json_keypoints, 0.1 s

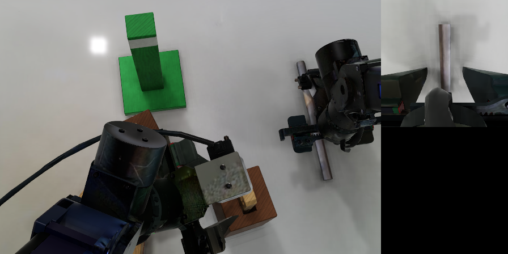R 382 -247 13, -3 1 -100, 5 100 0, 54. L 298 -44 205, 9 -70 -70, 99 12 1, 60. Camera 216 11 802, 28 -5 -96, -18 -98 0
{"right": {"points": [385.4, -247.9, 132.6, 380.4, -284.1, 12.5, 384.0, -210.3, 12.8]}, "left": {"points": [287.6, 40.9, 289.8, 338.0, -38.7, 205.5, 258.6, -48.3, 205.0]}}

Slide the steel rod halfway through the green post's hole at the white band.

{"right": {"points": [385.3, -247.9, 132.6, 380.5, -282.0, 12.5, 383.9, -212.3, 12.8]}, "left": {"points": [287.3, 41.0, 289.6, 337.9, -38.7, 205.3, 258.3, -48.3, 204.7]}}
